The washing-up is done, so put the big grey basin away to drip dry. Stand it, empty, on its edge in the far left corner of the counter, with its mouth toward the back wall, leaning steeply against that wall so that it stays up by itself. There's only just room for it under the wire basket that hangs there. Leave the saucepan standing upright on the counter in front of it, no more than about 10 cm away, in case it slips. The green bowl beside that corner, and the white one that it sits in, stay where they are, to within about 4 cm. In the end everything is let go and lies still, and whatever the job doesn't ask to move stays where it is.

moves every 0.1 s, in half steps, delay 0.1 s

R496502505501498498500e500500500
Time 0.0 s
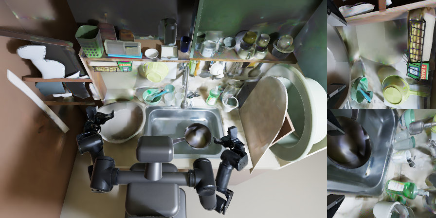C558 R598784377471559576594501535107e569776272 L407750410526526593596499473107e414780300

R486506519503494492500e500500503
R469512539505488484500e501500506
R447516555508482476500e501502508
R423518570514474471500e501502508
R397518578520468470500e500502510
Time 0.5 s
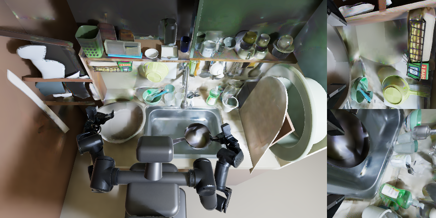C558 R591786386473558577589486543107e569776273 L407750410526526593596499473107e414780300

R370514578524464471500e500502510
R339508573530460473500e498502509
R311504557535456476500e497502508
R291500535539454481500e498502506
R279494506538452488500e499502504
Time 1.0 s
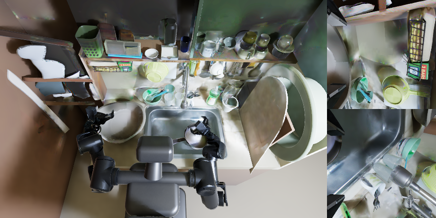C558 R554787404461544581564450558107e569777275 L407750410526526593596499473107e414780300

R278488478538452496500e498502503
R286484454538454503500e499500502
R304484433531458508500e499500502
R331484423524462511500e500500500
R364482422522468511500e500500500
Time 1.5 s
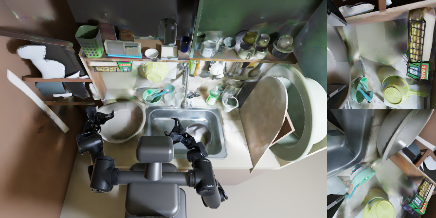C558 R502782395431517571542430558107e568777276 L407750410526526593596499473107e414780300

R403486436516476509500e500500500
R444494458508484506500e500500500
R477498483503494502500e502500501
R497500498
hold
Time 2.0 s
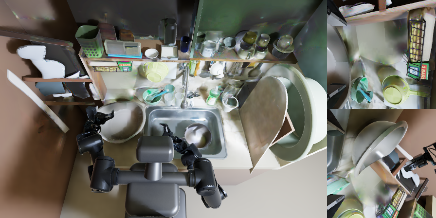C558 R485779384421506561538427557107e568777276 L407750410526526593596499473107e414780300

hold
hold
R498500503504494498460 L494496491
R494500505511490496460 L490492480500502500500
R496504509514490495460 L485488474
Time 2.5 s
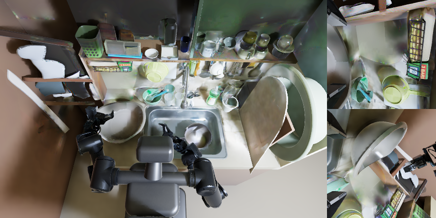C558 R485779384420506560537426556100e569777276 L407750410526526593596498473107e414780300

R496504509512490494460 L483488475500502500500
R497504508509492494469 L487492481e475494484
R494502508511490496480 L487492481500502500500e473494480
R494504508514488495493 L481492476
R496504512514488495500 L482490474499502502500
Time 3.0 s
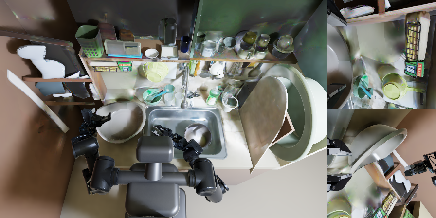C558 R483780386415503553529419551038e572777283 L404747404529525592596498471107e409779296

R496502512512488494500 L485490474
R497502508509492494500 L489492482502502501500
R497502508511492496500 L489492482
R495504506511490496500 L487492478500502500500
R494504511512490494500 L485490474e474492481
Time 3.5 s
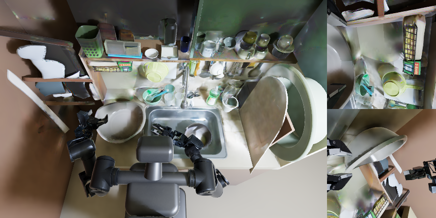C558 R482780387411502545520413544037e574776292 L401745398531525592595498468107e406779293

R494502511514490495500 L483488475499502502500e473490480
R497502508511492496500 L483494480
R498502509511492496500 L487492481500502500500
R495502506512490497500 L489490477
R494502511512488494500 L483488475500502500500
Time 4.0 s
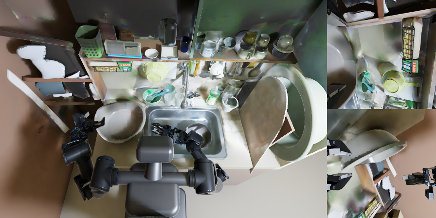C558 R481781389407501537514408536037e574775300 L398743393533525591594498466107e402777290

R494502511512488494500 L483488475e478490479
R497500510511492496500 L486492482e481490479
R497502508511492496500 L483494480499500502500
R495502506511490496500 L487492478499504502500
R494502511514488495500 L483490475
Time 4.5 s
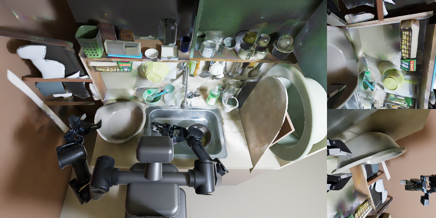C558 R480781390404501529507404528037e574773308 L395740388535526590593498464107e399775286

R494500511514488495500 L483490475
R494498511510492497500 L487492481500502500500
R496498509510492497500 L489492482
R495502506510492497500 L489494482
R496500509510492497500 L489494482500502500500e485490477
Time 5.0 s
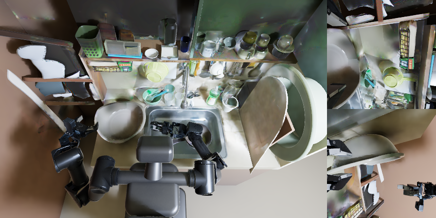C558 R479782392402502521502402519037e573770316 L392738382537526589593498462107e397774283

R495500506508492496500 L490492483e483488475
R495500506508494496500 L483496485
R496500505507494498500 L489496487
R495500504507494498500 L494496488
R496500505507494498500 L493496490500502500500
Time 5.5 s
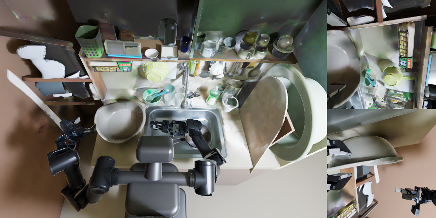C558 R478782393401504515498401512037e572768322 L390736379538525589592498461107e395772280

R496500505507494498500 L493496490e489490482
R496500505507494498500 L493496490e488488479
R496498505507494498500 L490498490
R496500505507494498500 L492498491
R496500505507494498500 L494498491500502500500
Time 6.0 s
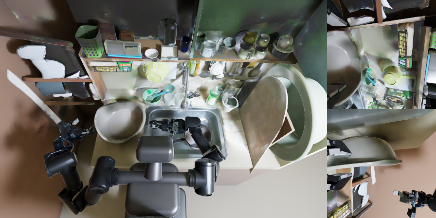C558 R477782394401505510495400505037e571766326 L389735376539525589592498460107e393771277

R495500504507494498500 L496496492
R496500505507494498500 L493496492
R498500503504496498500 L495498494e490490483
R496500505504496498500 L495498494e490488480
R496502502504494498500 L492500491
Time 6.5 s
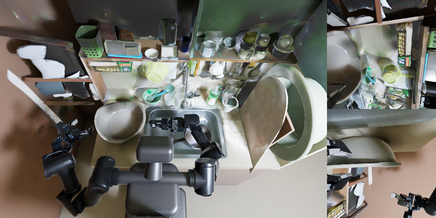C558 R477783395400507506493400500037e570764330 L388734375540525588591498459107e392770275

R495500504507494498500 L492498491499502502500
R496498505507494498500 L496498492
L498498496
L498500499
hold
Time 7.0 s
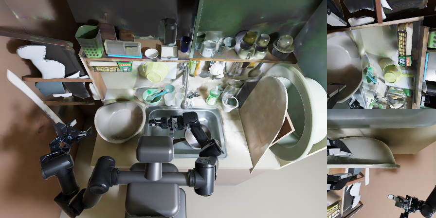C558 R476783396400508502492400495037e569762333 L387734373540526588591499458107e391768273

hold
R487502498
R475502497
R470502497498502499500
R470502497
R468502496
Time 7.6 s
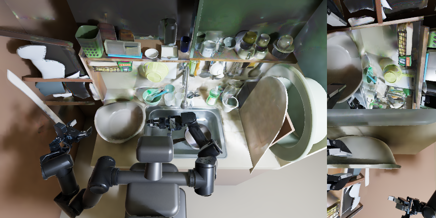C558 R472783396400509503491401496037e567762333 L387734373541526588591499458107e391768272

R468502496
R470504497
R481504499
R487504501
R489504502
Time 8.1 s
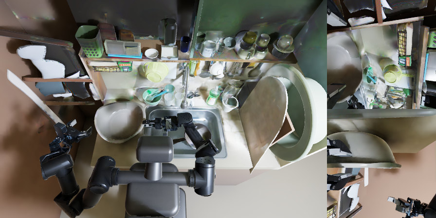C558 R465783395400509503491400496037e563764334 L387734373541526588591499458107e391768272

R490502500501500498463e502494507
R496500502501500498463e506494505
R502498501501500498475
R500502500498500499491
R501502498498500499491
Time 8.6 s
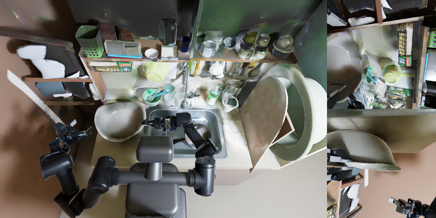C558 R464783396400509503491401496009e563763334 L387734373541526588591499458107e391768272

R501504498500500500491
R501478498501500506491
R501454498501500513491
R500434500500500520491
R500428503500500520491
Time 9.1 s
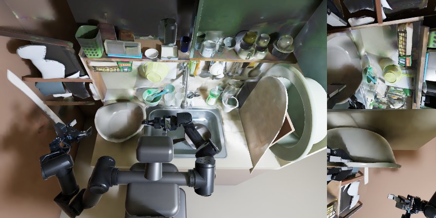C558 R464779395400505503495400496009e564763334 L387734373541526588591499458107e391768272

R500430503500500520491
R500430503503500520491
R499428502502500521492e508494503
R499426502500500520492e509494504
R500430503501500518492
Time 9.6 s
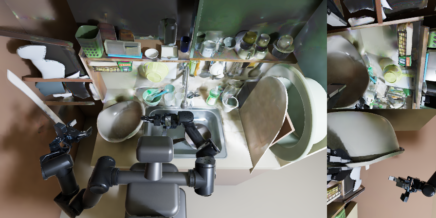C558 R464763395401489503511401496009e564763334 L387734373541526588591499458107e391768272

R500426503503500520491
R502448504502502514492
R500472503502502507492
R500488503
R500490503
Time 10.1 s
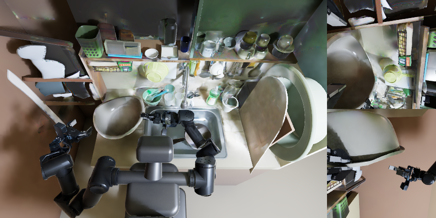C558 R464754395402481503519402495009e565763334 L387734373541526588591499458107e391768272

R500488503
R500488503
R502490501
R502494501
R500494500
hold
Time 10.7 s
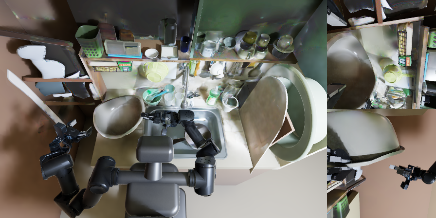C558 R464753395402480503520402495009e565763334 L387734373541526588591499458107e391768272

hold
hold
hold
R495496504488510503491
R489492504477522508491
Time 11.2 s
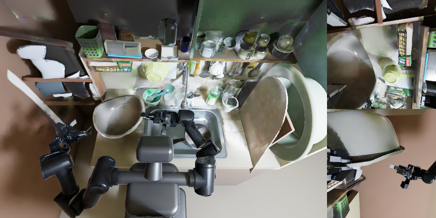C558 R464753395402480503520402495009e565763334 L387734373541526588591499458107e391768272

R485494497473526510491
R483496493472524511491
R485492494472524511491
R486490495472524511491e491530438
R486488495472522511491e492524444
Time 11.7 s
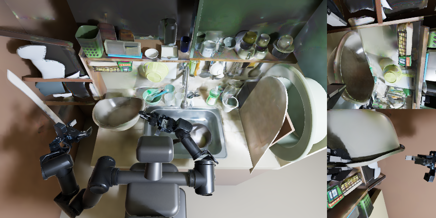C558 R461750399409476533529405513009e561774317 L387734373541526588591499458107e391768272

R483492493472520507491
R483490493470520507491
R485486494470520510491
R488484496469518512491e480512470
R490486497467516511491e486506485
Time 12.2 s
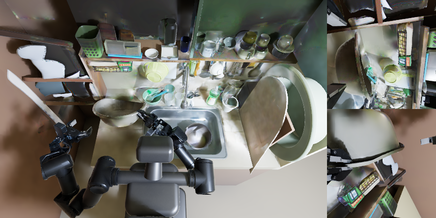C558 R459748400418482555539413529009e555779305 L387734373541526588591499458107e391768272

R488484493470512507491
R488480496470512510491
R490480500467510511491e469502505
R492482504466508512491e477496521
R494476505468506509491
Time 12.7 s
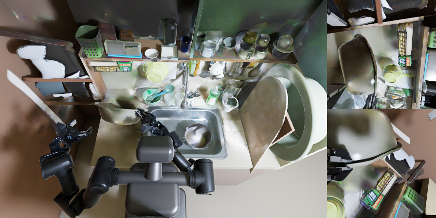C558 R458746402429495570552430548010e548781302 L387734373541526588591499458107e391768272

R496476509467504511491
R498474513468502513491e470490540
R503480520468504513491e481484553
R507484525470502507491
R505486526468500509491
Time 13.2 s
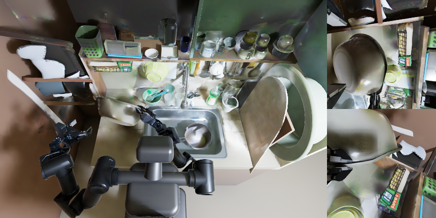C558 R459744405432512572561454565009e541779310 L387734373541526588591499458107e391768272

R503486520482500507491
R506488522488500503492
R505498526481500506492e510476550
R509494534478502506492
R511494536483502503492
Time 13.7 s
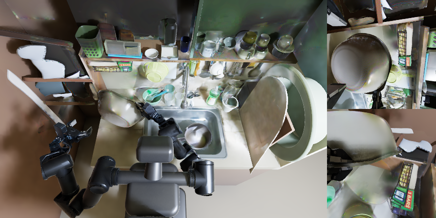C558 R459744411430525567563477574009e540773323 L387734373541526588591499458107e391768272

R511496536485502504492
R509500534485502504492
R509500534485502504492
R505498526490502503492
R505500526493502502492
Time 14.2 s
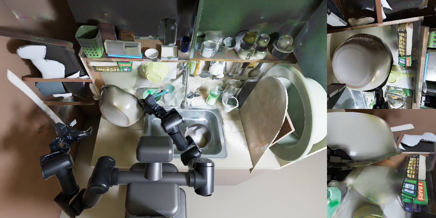C558 R461745417429531563564490576009e540768331 L387734373541526588591499458107e391768272

R505504531492502501492e511480526
R505504534492502501492e511478528
R508504536492502501492
R508506536492502501492
R507506535492502501492
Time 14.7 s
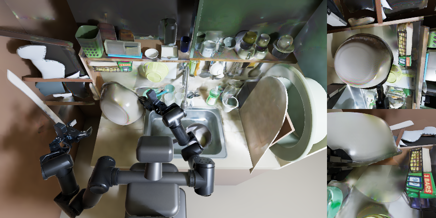C558 R462746424429535561565499576009e542763337 L387734373541526588591499458107e391768272

R505506534492502501492e513476527
R505506534492504501492e517474527
R508506536496504499492
R507506538496504499492
R505508534
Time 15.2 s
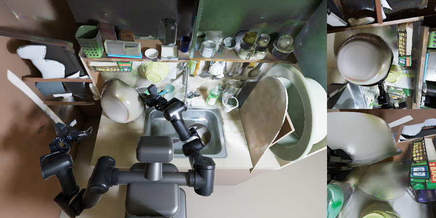C558 R462748431429538559566506575009e543759342 L387734373541526588591499458107e391768272

R505508534496504499492e516476522
R505510534496504499492e521472523
R507508538496504499492
R507508535
R502508531497502500492
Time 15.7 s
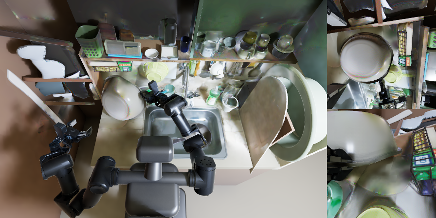C558 R462750439430540559567510573009e545754347 L387734373541526588591499458107e391768272

R503508532497504500492e517472520
R502508534e521468523
R508506536500504497492
R506506532
R503506527498502499491
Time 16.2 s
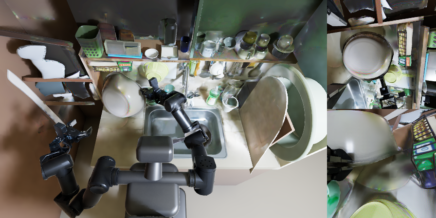C558 R462751445430540560569513571009e546749350 L387734373541526588591499458107e391768272

R501506526e513472517
R502506524498504499491e517470517
R508504523
R507502518
R504504515
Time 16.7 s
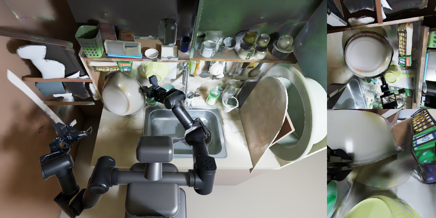C558 R462752450431541560570516570009e547743354 L387734373541526588591499458107e391768272

R504504515e510480510
R504506515e513478512
R507504518501502498491
R507504518
R504504515
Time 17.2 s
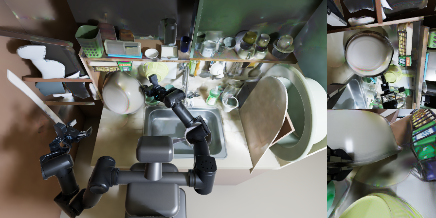C558 R462752453431541560570516570009e548740355 L387734373541526588591499458107e391768272

R502502514e507480510
R502502514500502497491e510476510
R508502516
R508502516
R507504515501502498491
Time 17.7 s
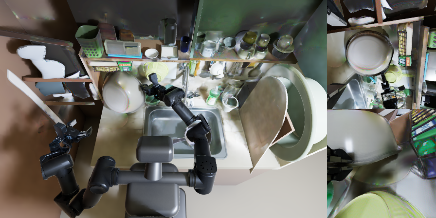C558 R462753456431541560570517569009e548736357 L387734373541526588591499458107e391768272

R504504515
R504504515e504482508
R503504512501502498491e507480508
R506502509
R508502506
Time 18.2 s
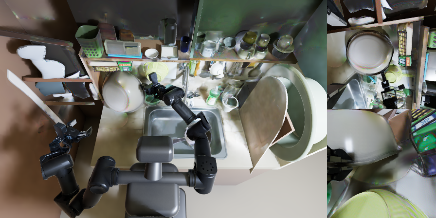C558 R461753458431541560571518568009e548734358 L387734373541526588591499458107e391768272

R508502506
R508502506
R506502505
R506502505
R505502504
R503502502
hold
